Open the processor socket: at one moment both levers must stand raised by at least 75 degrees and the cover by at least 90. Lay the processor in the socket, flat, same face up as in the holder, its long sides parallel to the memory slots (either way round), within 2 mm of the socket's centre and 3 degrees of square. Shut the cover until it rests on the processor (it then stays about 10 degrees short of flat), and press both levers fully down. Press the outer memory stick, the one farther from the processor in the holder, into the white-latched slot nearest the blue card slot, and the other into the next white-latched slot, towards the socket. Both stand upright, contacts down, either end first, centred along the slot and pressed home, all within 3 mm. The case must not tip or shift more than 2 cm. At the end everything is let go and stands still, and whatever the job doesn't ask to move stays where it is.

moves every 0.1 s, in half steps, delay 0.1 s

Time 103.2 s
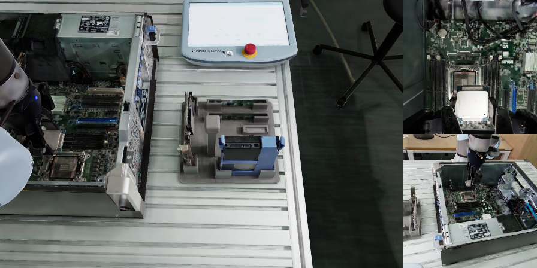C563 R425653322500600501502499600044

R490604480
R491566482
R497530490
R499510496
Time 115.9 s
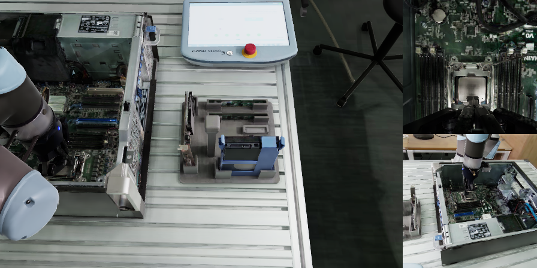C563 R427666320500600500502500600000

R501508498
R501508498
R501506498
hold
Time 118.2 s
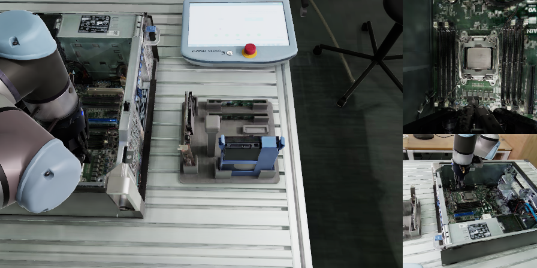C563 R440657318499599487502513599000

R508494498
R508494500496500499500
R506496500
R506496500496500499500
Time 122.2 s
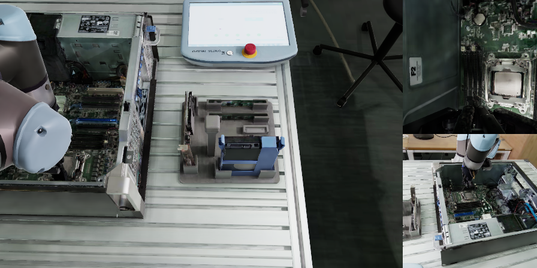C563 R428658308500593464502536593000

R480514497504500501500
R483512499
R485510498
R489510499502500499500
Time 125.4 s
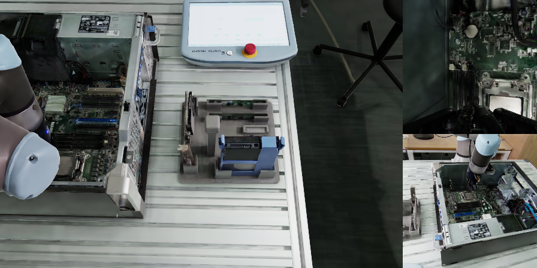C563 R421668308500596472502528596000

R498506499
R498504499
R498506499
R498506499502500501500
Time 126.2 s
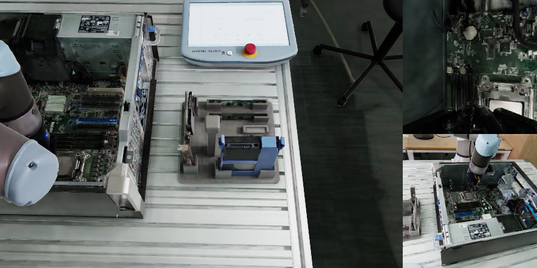C563 R420669308499597474502526597000

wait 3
R495492506502500499500
R493482510504500499500
R490472515506500500500
R490470517506500500500
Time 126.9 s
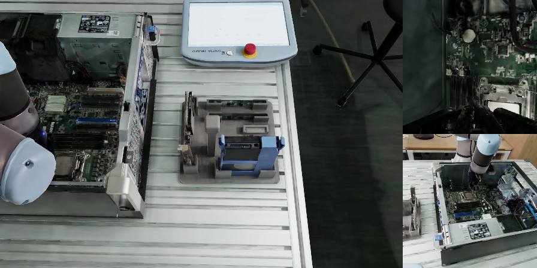C563 R419667310500597476502524597000

R490470517508500500500
R490472517508500500500
R493480512
R489482512504500501500
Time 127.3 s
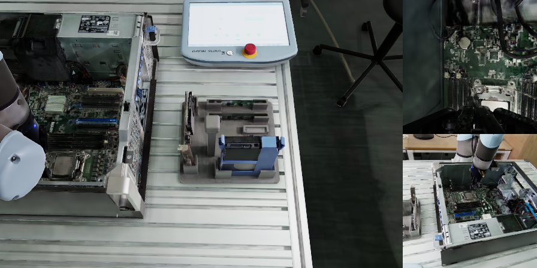C563 R417662312499598480502520598000

R483484513506500500500
R478478517510500499500
R478480517512500499500
R478480517512500499500
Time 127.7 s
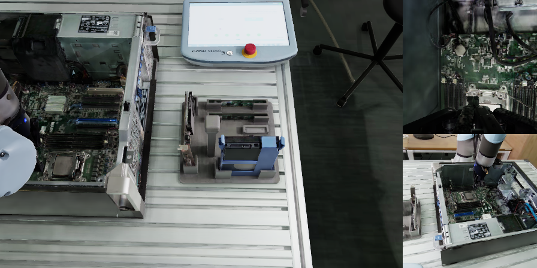C563 R414659315500599485502515599000

R477482515510500499500
R484486511506500500500
R484486511506500500500
R483484513508500500500
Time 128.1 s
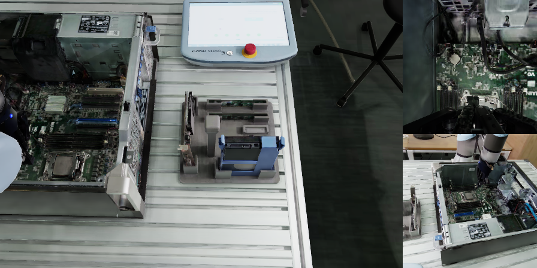C563 R410657317500599490502510599000

R478480517510500499500
R478480517510500499500
R477480515510500499500
R476480517513500500500
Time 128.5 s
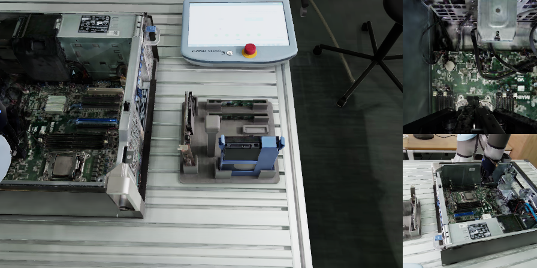C563 R406654319500600496502504600000

R483484513508500500500
R492492507
hold
hold
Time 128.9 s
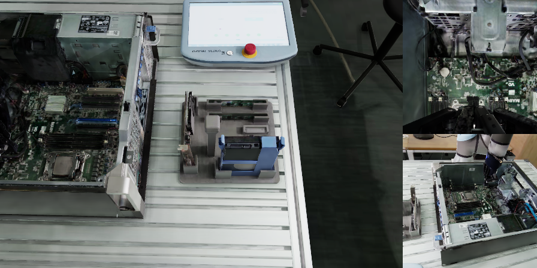C563 R404652321500600500502500600000

hold
R500498521
R498500557
R495502574
R496502549
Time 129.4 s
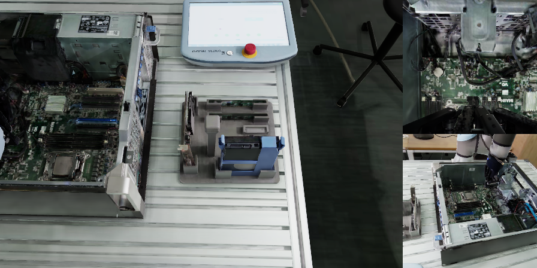C563 R404652329500600500502500600000

R498500515
hold
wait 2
R513498500
R523496500
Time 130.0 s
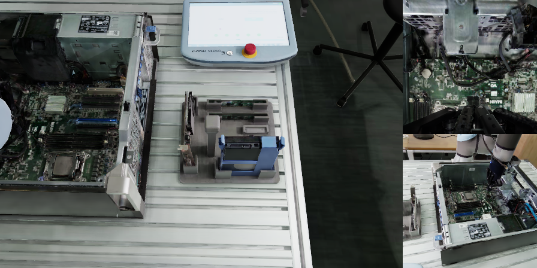C563 R404652331500600500502500600000

R533492499
R534490501
R534490501
R532496501
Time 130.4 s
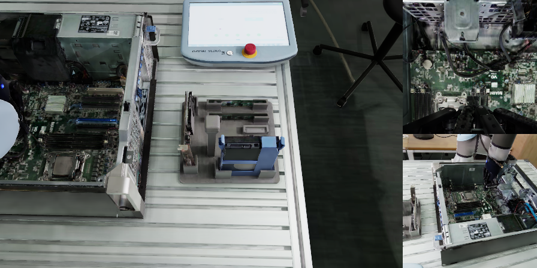C563 R409650331500600499502501600000

R534500501
R534504501
R535506500
R531506499
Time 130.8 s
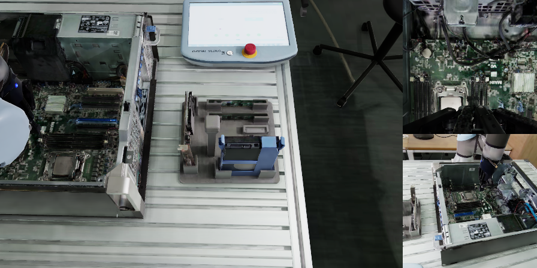C563 R415650331500600500502500600000

R531510499
R529514498
R531518499
R531516499
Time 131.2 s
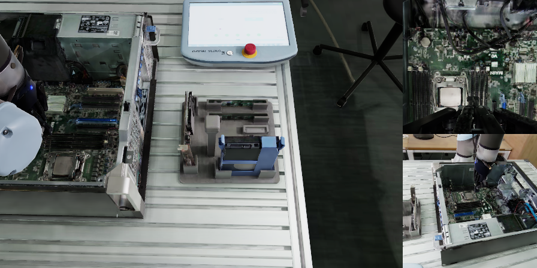C563 R421652331500600500502500600000

R529516500
R527520498
R524524497
R522526498
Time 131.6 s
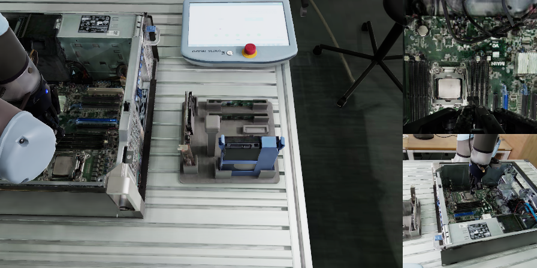C563 R426655331500600500502500600000

R520524498
R518522499
R516518499
R512516499
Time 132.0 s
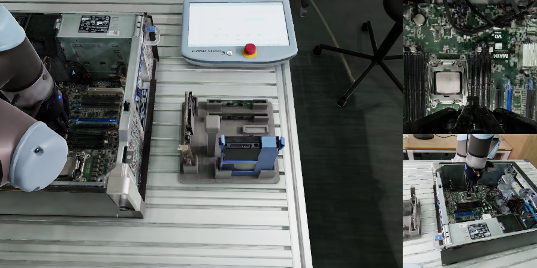C563 R429659330500600500502500600000

R510516499
R510518499
R510518499
R510516499
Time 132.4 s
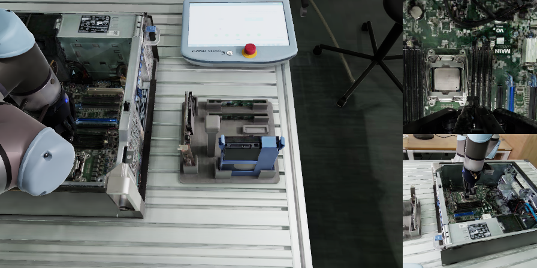C563 R431662330500600500502500600000

R508512500
R506512500
R506510498
R506510498
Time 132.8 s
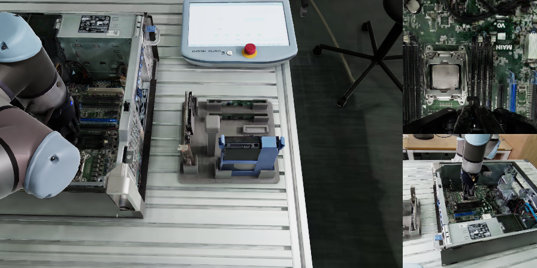C563 R432664330500600500502500600000

R506508498
R504510499
R504508499
R504508499
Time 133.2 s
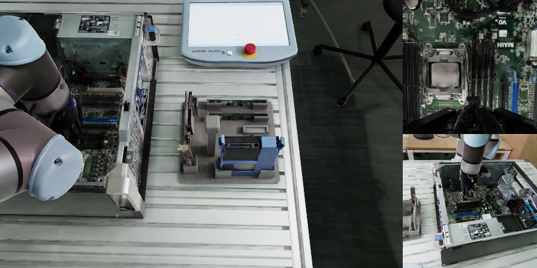C563 R433665330500600500502500600000

R504506499
R504508499
R504506499
R502508499
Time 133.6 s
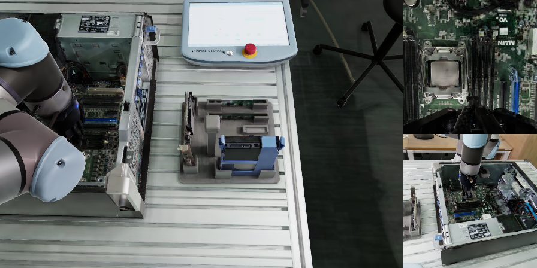C563 R434666330500600500502500600000

R502506499
R502508499
R504506499
R504506499
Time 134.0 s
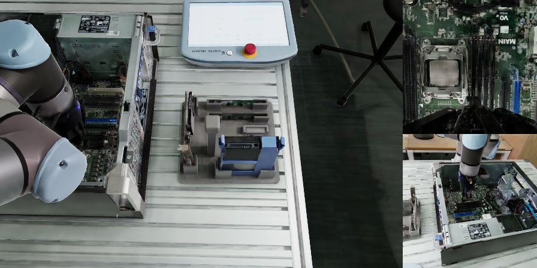C563 R434667330500600500502500600000

R504506499
R502506499
R502504499
hold
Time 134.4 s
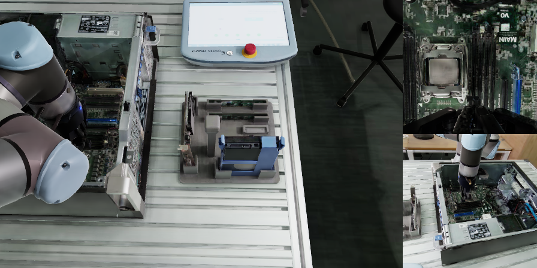C563 R435667330500600500502500600000

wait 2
R500504500
R502506499
R502506499
R501506498
R499506498
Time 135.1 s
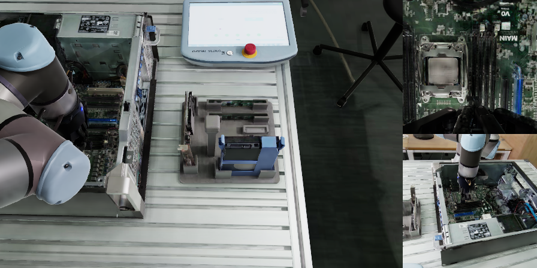C563 R435668330500600500502500600000

R500508500
R502506499
R502506499
R501506498
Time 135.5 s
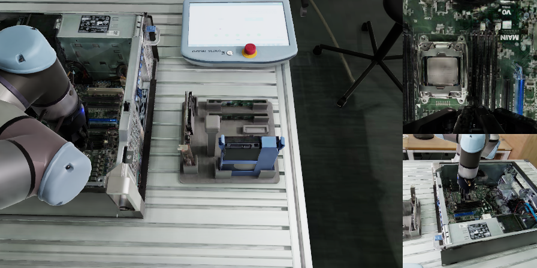C563 R435669330500600500502500600000

R500506500
hold
hold
hold
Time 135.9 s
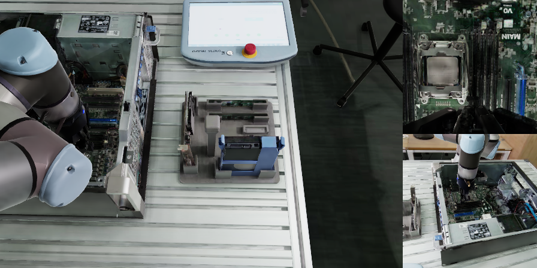C563 R435670330500600500502500600000

hold
R500488500
R500476500
R500464500
R501464502
R501464502
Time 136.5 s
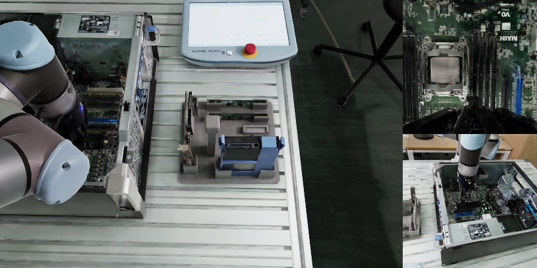C563 R435665330500600499502501600000

R501464502
R500464500
R501476502
R501478502502500499518
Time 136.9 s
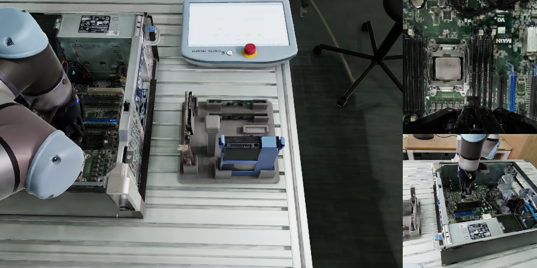C563 R435660330500600499502501600000

R501474502500500500518
R500464500500500500517
R501464502500500500505
R501468502
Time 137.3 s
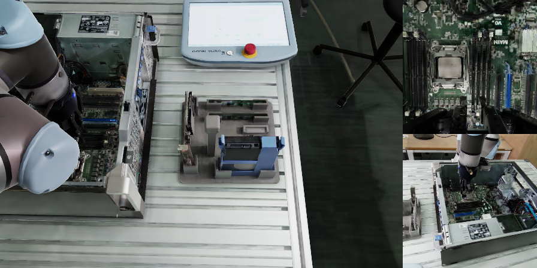C563 R435655330500600499502501600018

R501480502
R500490500
hold
hold
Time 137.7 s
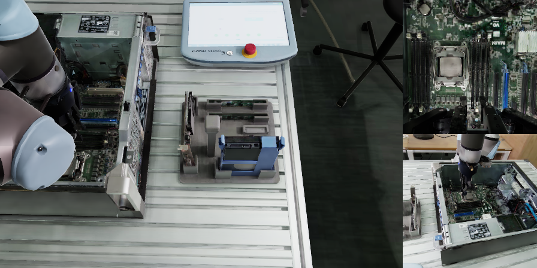C563 R435652330500600500502500600018

R502472506
R503406512
R504342513
R497346505
R496414499
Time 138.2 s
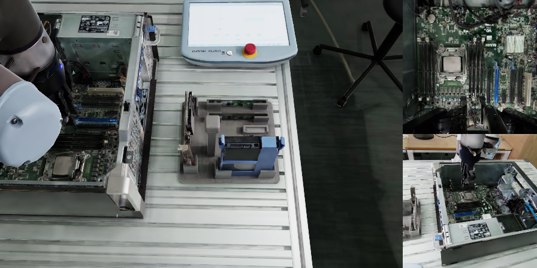C563 R436631331500600500502500600018

R496476499
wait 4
R511496509
R544488529
R594476558
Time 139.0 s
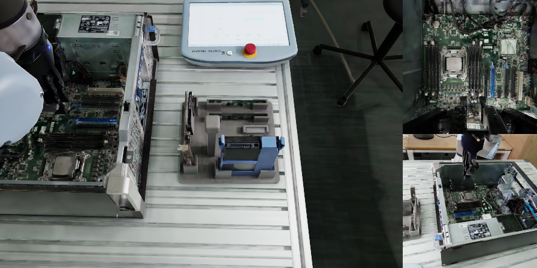C563 R437628333500600500502500600018

R644470581
R687474591
R718484591
R741498582
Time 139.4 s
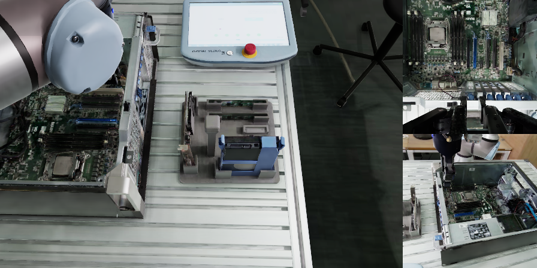C563 R468623348500600500502500600018

R746512566
R736524546500498500500
R707532525
R664532511
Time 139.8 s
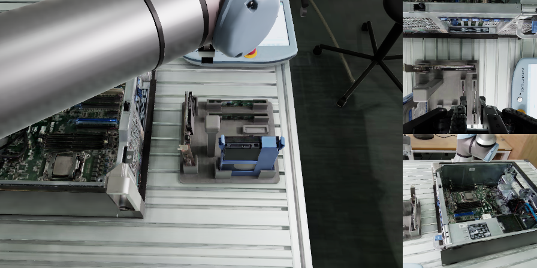C563 R510626358500600500501500600018

R605524503
R548512501
R512502499
hold
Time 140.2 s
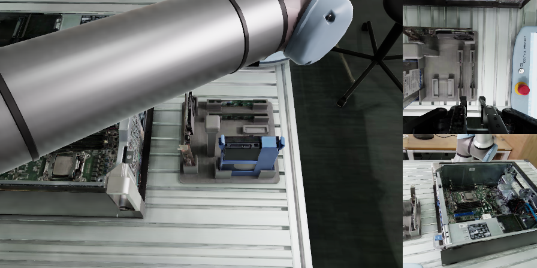C563 R523629359500600500501500600018

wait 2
R502520501
R500572508
R494638514
R482678511
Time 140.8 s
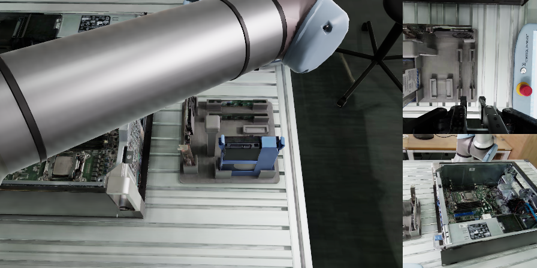C563 R523640360500600500501500600018

R475670507
R477622500
R486560502
R496518499
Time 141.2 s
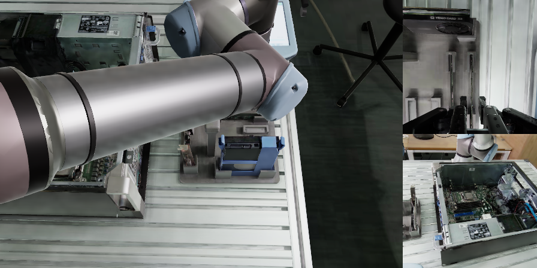C563 R519663360500600500501500600018

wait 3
R500508500
R500514500
R500518500
R498516501
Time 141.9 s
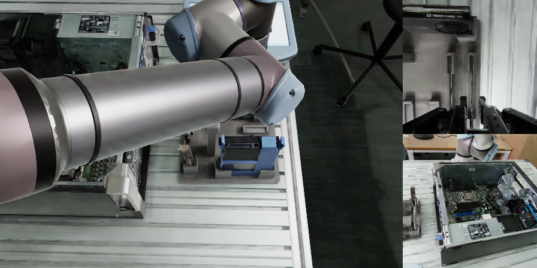C563 R519665361500600500501500600018

R498514501
R498512501
R500510500
R500510500
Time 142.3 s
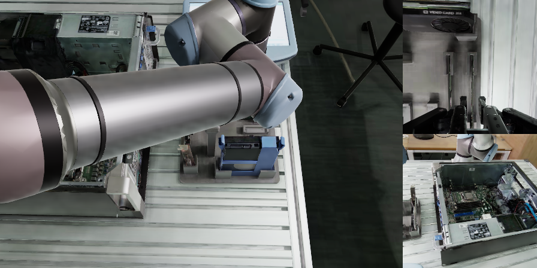C563 R519667361500600500501500600018

R498510501
R498510501
R498510501
R498508501
